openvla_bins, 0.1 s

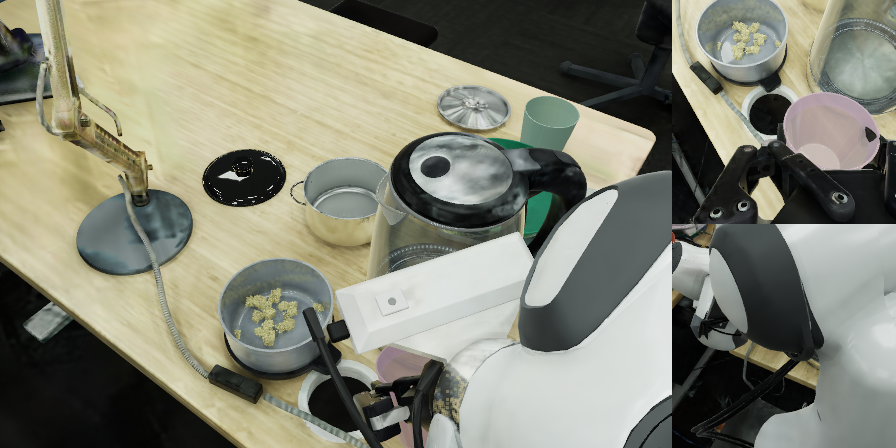R 74 140 536, -16 14 98, 94 -27 20, 72. Camera 587, 0 -68 -74

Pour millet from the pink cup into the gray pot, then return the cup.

136 130 129 140 123 130 92
